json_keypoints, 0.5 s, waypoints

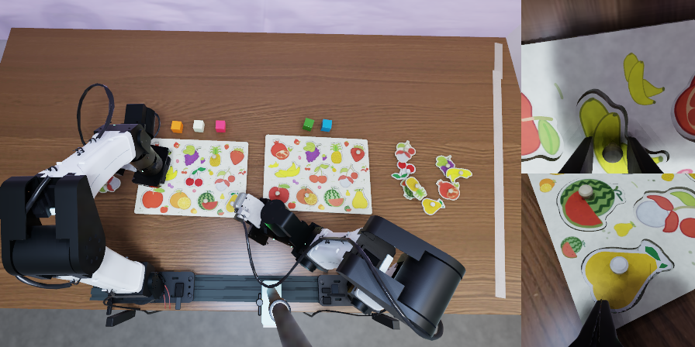R 184 39 18, 36 70 -61, 90 -44 2, 0. L 283 260 19, -1 0 -100, 99 -16 -1, 23. Camera 60 0 795, 29 -1 -96, 1 -100 1
{"right": {"points": [140.8, -45.3, 92.1, 174.9, 43.4, 18.2, 192.8, 34.6, 18.6]}, "left": {"points": [283.5, 259.9, 138.5, 304.2, 256.6, 18.4, 261.4, 263.7, 18.7]}}

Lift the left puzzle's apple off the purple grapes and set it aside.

{"right": {"points": [136.5, -51.0, 83.7, 167.2, 33.0, 3.1, 185.1, 24.2, 3.2]}, "left": {"points": [258.9, 297.5, 191.9, 284.9, 293.0, 72.7, 242.3, 304.9, 71.2]}}
